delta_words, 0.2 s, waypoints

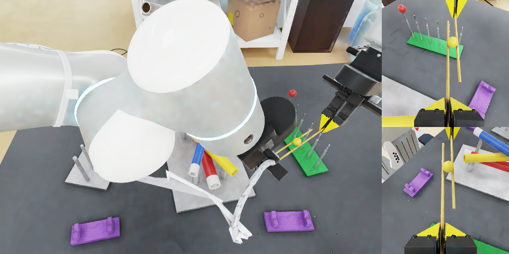R 292 444 386, -40 88 -26, -58 -2 82, 3. L 134 442 293, 39 88 27, 57 0 -82, 4. Camera 592, -1 75 66, 100 1 0

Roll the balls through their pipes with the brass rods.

R right 21 up 1 away 8 tipnear 1 close 3 L right 22 up 2 away 4 tipaway 0 close 4
